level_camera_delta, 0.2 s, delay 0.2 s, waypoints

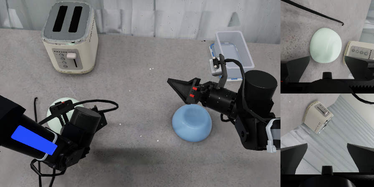R 107 515 359, -81 19 56, -49 -74 -46, 91. L -200 672 322, -32 67 66, -28 -74 61, 85. Camera 748, 2 84 54, 100 -2 0

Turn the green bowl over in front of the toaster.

R500500500500501499501 L498483496499499500501
